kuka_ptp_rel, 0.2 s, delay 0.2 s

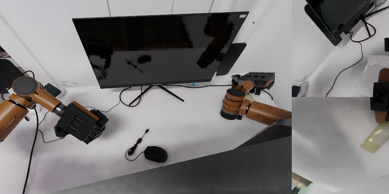R joints 94 -80 72 77 -59 -100 -105, 470 -744 16, -33 -11 -94, 11 98 -15, 49, tips -93 -74 148, -103 -123 150, -78 -142 151, -37 -90 43, -19 -109 34. L joints -110 -67 -76 89 -94 -96 -41, 430 157 80, 66 -24 -71, -32 -95 2, 14, tips -94 81 142, -87 102 141, -56 107 136, -37 91 42, -18 109 35. Torso joints 500. Base. Head -12 55. Camera 96 -13 705, 57 -12 -82, -21 -98 0

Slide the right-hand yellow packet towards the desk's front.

R: PTP_REL {A1 -0.04, A2 0.01, A3 0.00, A4 0.06, A5 0.00, A6 -0.01, A7 -0.02}
R: GRIP(28.2)
R: SET_thumb({thumb_x -0.3, thumb_y -2.6, thumb_z -2.6})
R: SET_index({index_x 4.5, index_y 7.1, index_z -4.9})
R: SET_middle({middle_x 6.8, middle_y 10.4, middle_z -4.2})
L: PTP_REL {A1 2.32, A2 1.64, A3 -0.78, A4 0.02, A5 -0.94, A6 -0.31, A7 2.79}
L: GRIP(12.4)
SET_base({forward 0.0, left 0.0, turn_left 0.05})
